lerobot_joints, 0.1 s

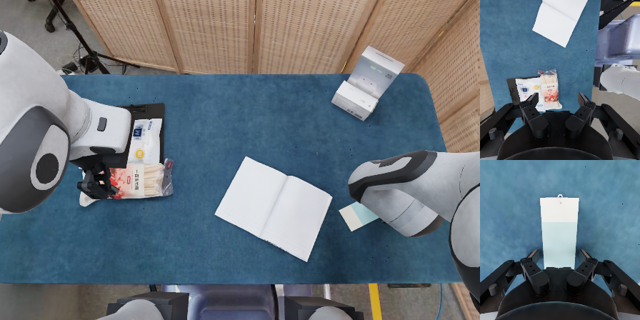R joints -7 14 -13 -157 20 170 -21, 345 -413 9, 0 0 -100, -89 -45 0, 85. L joints -1 -41 -1 -153 -1 113 44, 333 241 312, 2 -1 -100, -100 -1 -2, 85. Camera 146 -12 837, 38 1 -93, 3 -100 0
{"right_j1.pos": -7.2, "right_j2.pos": 14.1, "right_j3.pos": -13.1, "right_j4.pos": -157.2, "right_j5.pos": 19.7, "right_j6.pos": 170.3, "right_j7.pos": -21.4, "right_grip.pos": 100, "left_j1.pos": -0.7, "left_j2.pos": -41.0, "left_j3.pos": -0.5, "left_j4.pos": -153.4, "left_j5.pos": -0.9, "left_j6.pos": 113.2, "left_j7.pos": 44.1, "left_grip.pos": 100}

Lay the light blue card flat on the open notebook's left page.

{"right_j1.pos": -7.2, "right_j2.pos": 14.2, "right_j3.pos": -13.3, "right_j4.pos": -157.0, "right_j5.pos": 19.6, "right_j6.pos": 170.3, "right_j7.pos": -21.4, "right_grip.pos": 100, "left_j1.pos": -0.7, "left_j2.pos": -41.0, "left_j3.pos": -0.5, "left_j4.pos": -153.4, "left_j5.pos": -0.9, "left_j6.pos": 113.2, "left_j7.pos": 44.1, "left_grip.pos": 100}
